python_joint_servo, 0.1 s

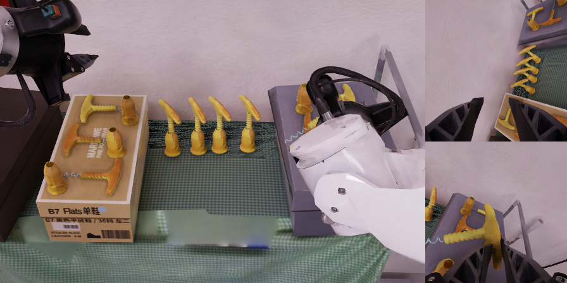R joints 4 -44 3 -114 119 44 -83, 555 -161 246, 87 -21 -45, 7 -85 52, 14. L joints -68 -43 59 -96 -71 17 -26, 569 193 354, 75 -37 -55, -66 -34 -67, 37. Camera 14 5 728, 71 3 -70, 3 -100 -2
right.servo_j([0.078, -0.769, 0.061, -1.986, 2.071, 0.776, -1.452])
right.gripper.move(0.014)
left.servo_j([-1.182, -0.742, 1.027, -1.678, -1.235, 0.303, -0.454])
left.gripper.move(0.037)

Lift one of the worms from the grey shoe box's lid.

right.servo_j([0.135, -0.791, -0.094, -2.093, 1.831, 0.858, -1.413])
right.gripper.move(0.000)
left.servo_j([-1.184, -0.856, 0.980, -1.687, -1.263, 0.328, -0.571])
left.gripper.move(0.036)
